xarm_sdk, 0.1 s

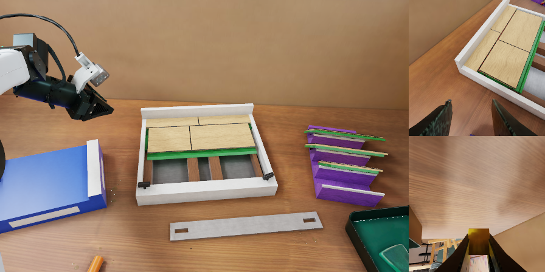R 259 -591 73, -45 -31 -84, 43 -90 11, 19. L 523 263 161, 47 -60 -65, -78 -62 0, 41. Camera -19 8 590, 72 0 -69, 3 -100 3
right.set_servo_cartesian([258.8, -591.4, 73.3, 172.8, 32.3, 21.8])
right.set_gripper_position(176)
left.set_servo_cartesian([522.8, 262.9, 160.9, 180.0, -49.8, -51.6])
left.set_gripper_position(369)

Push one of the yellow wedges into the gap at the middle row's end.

right.set_servo_cartesian([307.1, -573.6, 129.9, 162.7, 23.5, 16.4])
right.set_gripper_position(61)
left.set_servo_cartesian([522.8, 262.8, 161.0, 180.0, -49.9, -51.7])
left.set_gripper_position(368)
